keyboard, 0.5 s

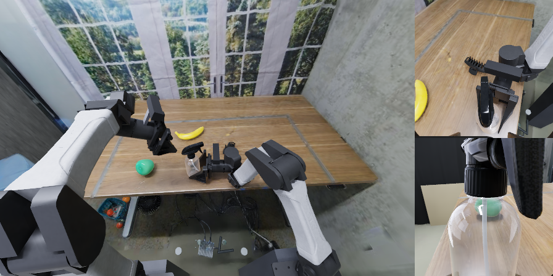R -72 621 379, -100 3 1, 1 4 100, 59. L -131 415 367, 77 55 32, 37 2 -93, 60. Camera 637, 0 72 69, 100 0 0

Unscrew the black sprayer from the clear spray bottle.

R> d1 w1 x41 L> a1 r5 s2
